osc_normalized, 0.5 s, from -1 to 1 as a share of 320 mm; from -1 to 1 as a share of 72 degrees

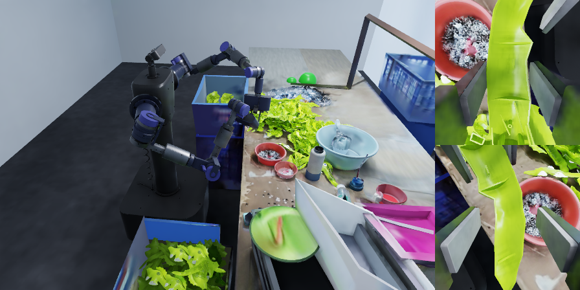R 544 -47 236, 37 53 -76, 82 -57 1, 50. L 561 13 244, -3 -17 -98, -99 15 0, 36. Camera 494 -1560 1135, -9 82 -56, 99 11 0

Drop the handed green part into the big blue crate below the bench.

[0.000, 0.000, 0.000, 0.000, 0.000, 0.000, 1.00, -0.001, 0.002, -0.006, -0.004, -0.001, 0.001, 1.00]
